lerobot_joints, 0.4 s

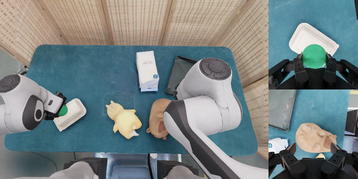R joints 18 -35 -9 -164 -6 129 59, 318 -196 225, -1 0 -100, -100 -1 1, 85. L joints 2 -17 22 -168 14 152 73, 312 367 123, 0 1 -100, -96 30 0, 49. Camera 144 -21 842, 37 2 -93, 3 -100 -1
{"right_j1.pos": 17.5, "right_j2.pos": -35.3, "right_j3.pos": -8.7, "right_j4.pos": -164.2, "right_j5.pos": -6.3, "right_j6.pos": 128.8, "right_j7.pos": 58.6, "right_grip.pos": 100, "left_j1.pos": 2.0, "left_j2.pos": -16.9, "left_j3.pos": 22.2, "left_j4.pos": -167.9, "left_j5.pos": 13.9, "left_j6.pos": 151.6, "left_j7.pos": 73.0, "left_grip.pos": 58}

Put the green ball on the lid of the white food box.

{"right_j1.pos": 17.5, "right_j2.pos": -35.3, "right_j3.pos": -8.7, "right_j4.pos": -164.2, "right_j5.pos": -6.3, "right_j6.pos": 128.8, "right_j7.pos": 58.6, "right_grip.pos": 100, "left_j1.pos": 1.3, "left_j2.pos": -16.1, "left_j3.pos": 22.0, "left_j4.pos": -168.1, "left_j5.pos": 13.0, "left_j6.pos": 152.7, "left_j7.pos": 72.8, "left_grip.pos": 11}
